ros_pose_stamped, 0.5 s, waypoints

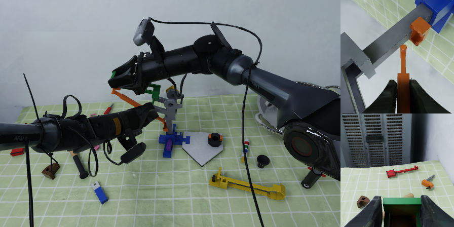R 432 159 263, 7 96 -25, 100 -7 0, 29. L 433 91 124, 67 -56 -48, 7 69 -72, 10. Camera 13 14 547, 71 4 -70, 0 -100 -7
right_pose: {position: {x: 0.4316, y: 0.1589, z: 0.2627}, orientation: {x: -0.578, y: -0.541, z: -0.447, w: 0.416}}
right_gripper: {position: 0.0294}
left_pose: {position: {x: 0.4328, y: 0.0908, z: 0.1240}, orientation: {x: -0.112, y: 0.854, z: -0.374, w: 0.344}}
left_gripper: {position: 0.0096}

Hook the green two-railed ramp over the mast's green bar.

right_pose: {position: {x: 0.4528, y: 0.1539, z: 0.2585}, orientation: {x: -0.595, y: -0.526, z: -0.457, w: 0.400}}
right_gripper: {position: 0.0000}
left_pose: {position: {x: 0.4410, y: 0.0873, z: 0.1121}, orientation: {x: -0.086, y: 0.864, z: -0.381, w: 0.317}}
left_gripper: {position: 0.0000}
